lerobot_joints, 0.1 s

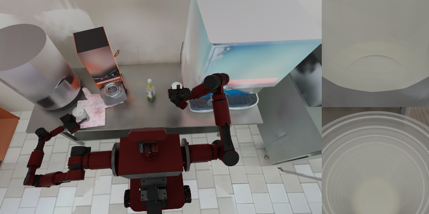R joints 34 98 -46 -107 49 61 137, 558 -218 203, 85 1 -53, 1 -100 -1, 83. L joints 89 34 -82 -78 -144 55 97, 420 564 70, 63 -76 -17, -77 -64 0, 71. Camera -167 -42 1278, 46 -3 -89, -7 -100 0
{"right_j1.pos": 33.9, "right_j2.pos": 98.3, "right_j3.pos": -46.5, "right_j4.pos": -107.2, "right_j5.pos": 48.8, "right_j6.pos": 61.3, "right_j7.pos": 136.9, "right_grip.pos": 90, "left_j1.pos": 88.8, "left_j2.pos": 33.6, "left_j3.pos": -82.5, "left_j4.pos": -77.8, "left_j5.pos": -143.7, "left_j6.pos": 54.8, "left_j7.pos": 97.4, "left_grip.pos": 77}

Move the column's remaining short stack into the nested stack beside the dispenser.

{"right_j1.pos": 33.8, "right_j2.pos": 98.3, "right_j3.pos": -46.5, "right_j4.pos": -107.2, "right_j5.pos": 48.7, "right_j6.pos": 61.3, "right_j7.pos": 137.0, "right_grip.pos": 78, "left_j1.pos": 88.8, "left_j2.pos": 33.8, "left_j3.pos": -82.4, "left_j4.pos": -77.5, "left_j5.pos": -143.5, "left_j6.pos": 54.9, "left_j7.pos": 97.7, "left_grip.pos": 70}
